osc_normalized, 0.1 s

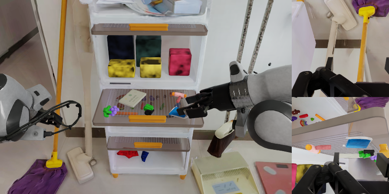R 280 -72 504, 41 73 -54, -87 49 0, 66. L 355 435 345, 51 -1 -86, 1 100 0, 89. Camera -322 33 947, 83 2 -56, 3 -100 0

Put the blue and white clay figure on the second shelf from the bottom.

[0.005, 0.007, -0.020, 0.000, 0.000, 0.000, -0.51, 0.000, 0.000, 0.000, 0.000, 0.000, 0.000, -1.00]
